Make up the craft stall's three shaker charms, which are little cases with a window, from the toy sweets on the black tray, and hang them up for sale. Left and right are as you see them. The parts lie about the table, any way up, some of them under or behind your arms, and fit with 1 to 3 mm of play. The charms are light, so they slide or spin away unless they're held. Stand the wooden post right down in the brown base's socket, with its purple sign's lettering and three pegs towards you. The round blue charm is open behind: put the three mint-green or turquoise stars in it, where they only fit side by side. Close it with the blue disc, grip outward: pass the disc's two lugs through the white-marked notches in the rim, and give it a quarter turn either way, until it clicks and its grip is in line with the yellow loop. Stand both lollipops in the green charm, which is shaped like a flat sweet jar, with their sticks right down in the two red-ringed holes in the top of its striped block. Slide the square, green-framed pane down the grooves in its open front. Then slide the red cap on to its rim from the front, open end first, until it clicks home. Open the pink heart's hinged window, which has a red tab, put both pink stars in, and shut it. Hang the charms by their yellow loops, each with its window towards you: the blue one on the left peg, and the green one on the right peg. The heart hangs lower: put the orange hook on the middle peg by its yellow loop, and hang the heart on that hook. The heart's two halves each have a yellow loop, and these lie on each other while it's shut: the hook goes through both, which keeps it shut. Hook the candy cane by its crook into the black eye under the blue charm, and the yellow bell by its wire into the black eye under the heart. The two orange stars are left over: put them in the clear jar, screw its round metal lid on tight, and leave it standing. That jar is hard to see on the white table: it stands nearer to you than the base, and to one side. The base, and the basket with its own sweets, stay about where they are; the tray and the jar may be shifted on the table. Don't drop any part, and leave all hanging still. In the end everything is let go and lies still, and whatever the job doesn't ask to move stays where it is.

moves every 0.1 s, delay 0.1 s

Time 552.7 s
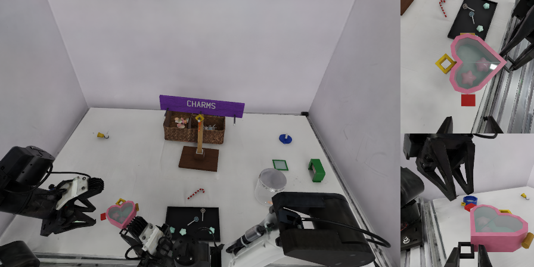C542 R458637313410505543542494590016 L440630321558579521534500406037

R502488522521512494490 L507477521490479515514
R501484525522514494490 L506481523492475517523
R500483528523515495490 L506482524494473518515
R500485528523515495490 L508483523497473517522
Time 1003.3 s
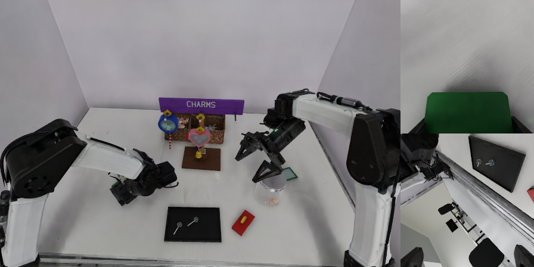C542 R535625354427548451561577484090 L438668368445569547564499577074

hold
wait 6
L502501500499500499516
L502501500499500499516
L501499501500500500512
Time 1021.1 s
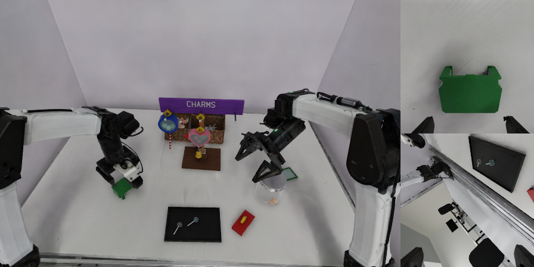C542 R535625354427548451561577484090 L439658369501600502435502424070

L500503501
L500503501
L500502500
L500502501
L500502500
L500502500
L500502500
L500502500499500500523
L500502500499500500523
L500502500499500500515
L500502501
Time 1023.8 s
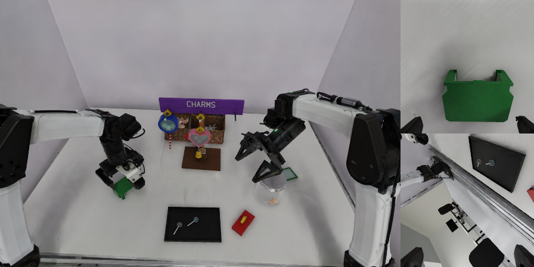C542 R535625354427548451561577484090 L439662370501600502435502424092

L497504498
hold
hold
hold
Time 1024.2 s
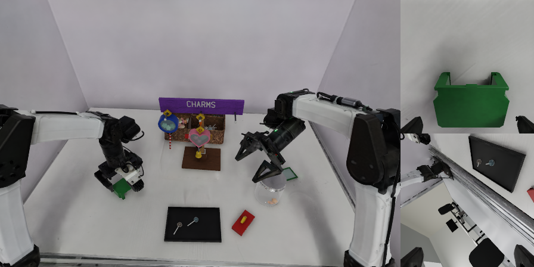C542 R535625354427548451561577484090 L439663369501600501436501423092

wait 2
L499503499
L499505499
L500507499
L500507501
L501507501
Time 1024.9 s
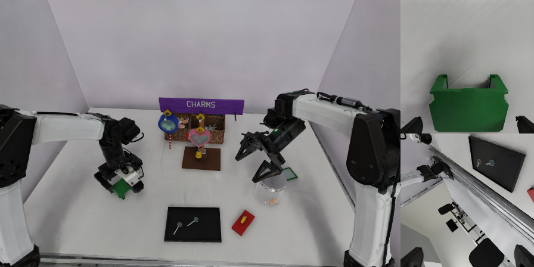C542 R535625354427548451561577484090 L438665369500600500436501423092

L501507502
L501507501
L501507502
L501507501
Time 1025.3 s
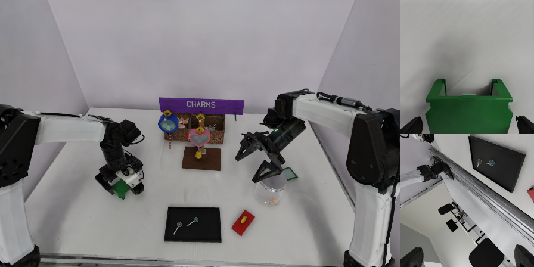C542 R535625354427548451561577484090 L438667369500600500436500423092

L501507502
L501504502
L501502502
hold
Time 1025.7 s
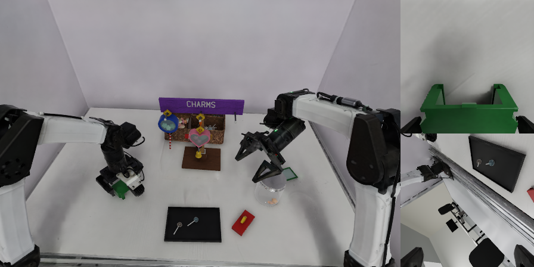C542 R535625354427548451561577484090 L438669369501600500436501423092

hold
hold
hold
L500500500501500500476
L500500500501500500476
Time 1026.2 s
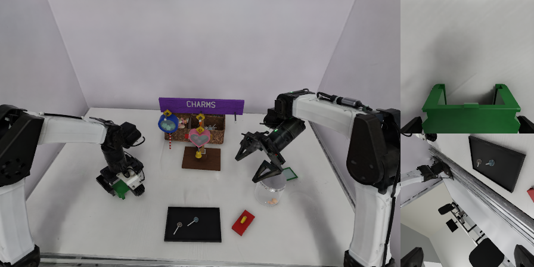C542 R535625354427548451561577484090 L438669369501600501436501423088

L500500500501500500485
L500499500501500500495
L500499500501500500495
L500499500500500501495
L500489500500500501505
L500479500
L499469500
L499460500
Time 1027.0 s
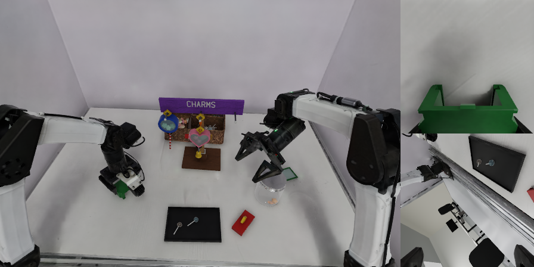C542 R535625354427548451561577484090 L438669368500600499436499423074

L501461504
L503466506504500499500
L502474505504500499500
L502480504503500499500
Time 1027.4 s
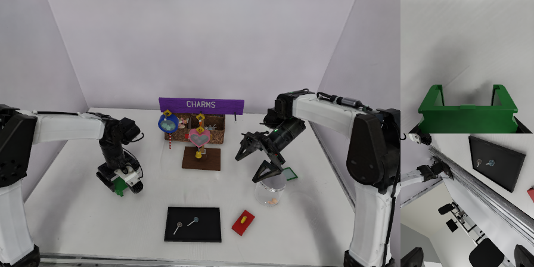C542 R535625354427548451561577484090 L438664368499600498436498423074

L502480506503500499500
L502480506504500499500
L502482506504500499500
L502487505503500499500
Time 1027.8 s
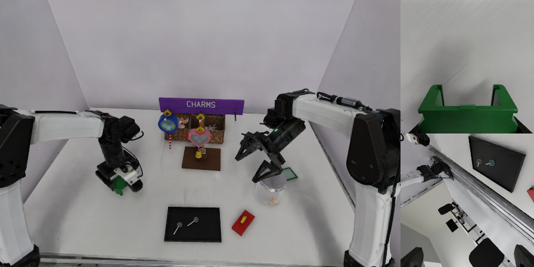C542 R535625354427548451561577484090 L438660368500600500436500423074

L500494503
hold
L499503500
L500503500
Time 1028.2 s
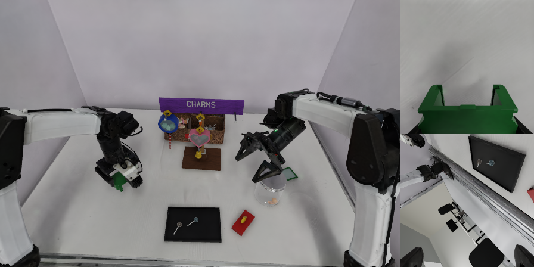C542 R535625354427548451561577484090 L438658369501600501436501423074

L500503500
L500503500
L500503500
L500503500
L500503500
L500503500
L500503500
R495505492506496503494 L500503500
R491509485511491506494 L500503500
R488513479516487509488 L500503500
R486511477522484511492 L501503500
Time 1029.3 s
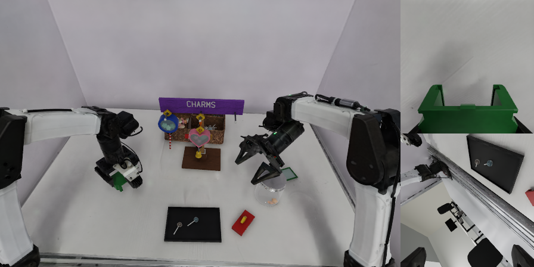C542 R534629351428548449561579488081 L438658369500600501436501423074

R486508479525483513488 L501502500
R487507482527483514493
R488509484527483514488
R488512485527482513492
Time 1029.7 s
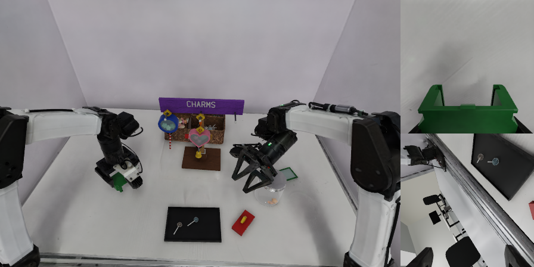C542 R530632344431549447551585512067 L438659369500600501436501423074

R488512486527482513488
R488513488527482513493
R489513489527482513488
R489513490528482513492
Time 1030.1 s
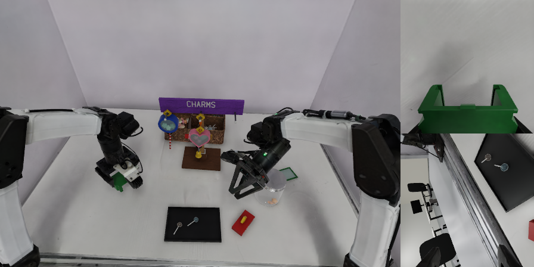C542 R527636340433551446540586532054 L438659369500600501436501423074

R489513492528482513488
R489513493528482513493
R489513496528482513488
R488513498528483513492
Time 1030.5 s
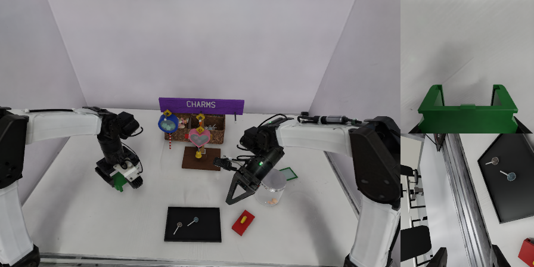C542 R523641336437555446522580556039 L438659369500600501436501423074

R488513500528482513489
R488513501527482513494
R488514503527482513495
R488516504527482512500
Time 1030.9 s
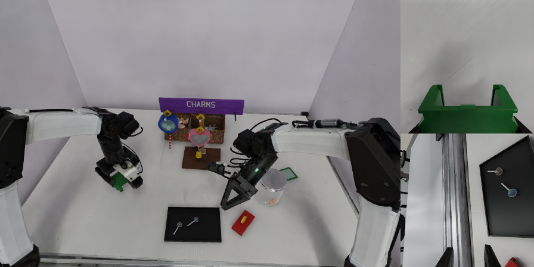C542 R519644335438559448502568573028 L438659369500600501436501423074

R489519505526482511500
R488521507526482511500
R488523509525482511500
R488524510525482510500
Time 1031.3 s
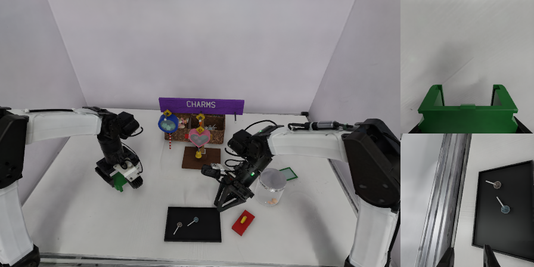C542 R516646336439562451486553584027 L438659369500600501436501423074

R488523512525482511500
R487521513525482511500
R486519515525482511500
R486516515523484510500
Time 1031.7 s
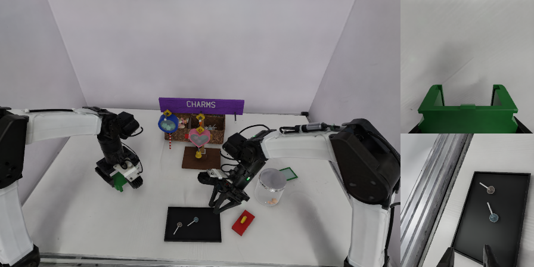C542 R514652338440565453468535588027 L438659369500600501436501423074

R486512515521486509500
R489506512517490508500
R490505511515491507500
R490506511514492506500
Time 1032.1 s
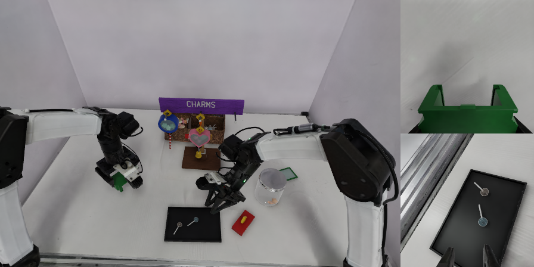C542 R511656340440567456456519588027 L438659369500600501436501423074

R490508511514491506500
R489508511514491505500
R490507511513492505500
R491504509511494504500
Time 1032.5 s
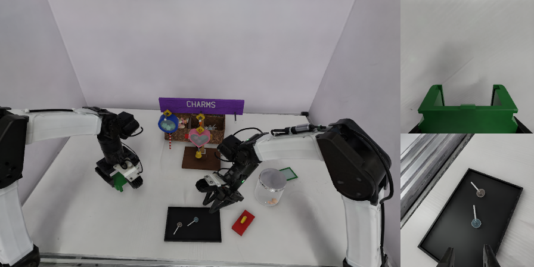C542 R510658342440568457449510586027 L438659369500600501436501423074

R493503507509496503500
R494502506507497502500
R494502506506497502500
R495502505505498501500
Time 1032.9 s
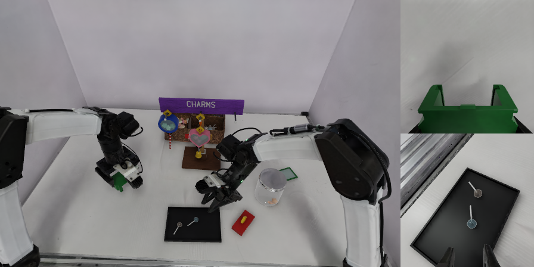C542 R510658343440568458447506585027 L438659369500600501436501423074

R495502505505498501500
R495502504504499501500
R497501503503499501500
R498500502
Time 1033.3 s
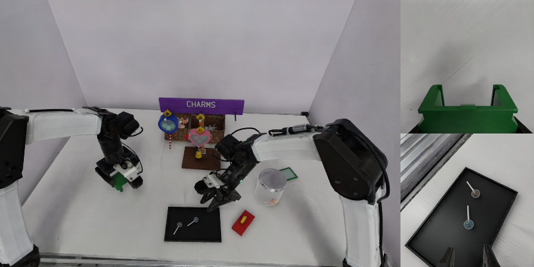C542 R508659343440569459446503584027 L438659369500600501436501423074

hold
hold
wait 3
R496509495499499500500
R492517491499498500500
